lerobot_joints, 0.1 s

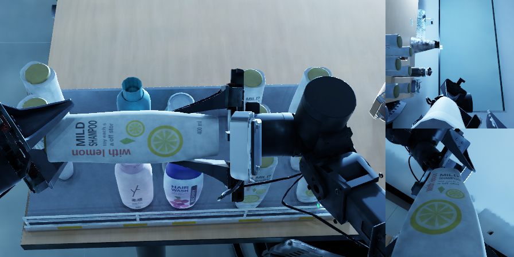R joints 20 91 68 24 -70 -36, 326 -8 328, -2 100 -1, 81 2 59, 59. L joints -9 67 48 21 44 -86, 338 134 335, 62 -79 3, -7 -1 100, 84. Camera 5 1 872, 52 -4 -85, -1 -100 4
{"right_j1.pos": 19.9, "right_j2.pos": 90.6, "right_j3.pos": 68.1, "right_j4.pos": 24.2, "right_j5.pos": -70.0, "right_j6.pos": -36.5, "right_grip.pos": 69, "left_j1.pos": -8.8, "left_j2.pos": 67.0, "left_j3.pos": 48.3, "left_j4.pos": 21.1, "left_j5.pos": 44.0, "left_j6.pos": -86.3, "left_grip.pos": 99}

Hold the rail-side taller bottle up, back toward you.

{"right_j1.pos": 20.1, "right_j2.pos": 90.0, "right_j3.pos": 68.1, "right_j4.pos": 26.5, "right_j5.pos": -66.6, "right_j6.pos": -63.9, "right_grip.pos": 21, "left_j1.pos": -9.8, "left_j2.pos": 66.2, "left_j3.pos": 47.6, "left_j4.pos": 19.6, "left_j5.pos": 45.5, "left_j6.pos": -86.7, "left_grip.pos": 100}
